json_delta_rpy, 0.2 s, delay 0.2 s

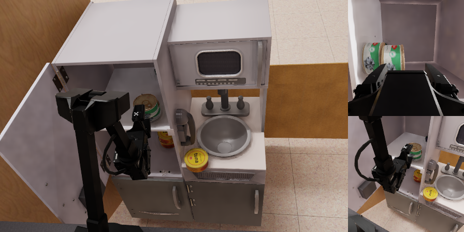R 335 -1 313, 99 14 9, -9 0 100, 55. Camera -201 -250 891, 67 21 -72, 14 -98 -15

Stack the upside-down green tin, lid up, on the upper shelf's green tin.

{"arm": {"position": {"x": 8.4, "y": 0.1, "z": 0.1}, "rotation": {"roll": 0.0, "pitch": -0.2, "yaw": -0.1}, "grip": 1.00}}
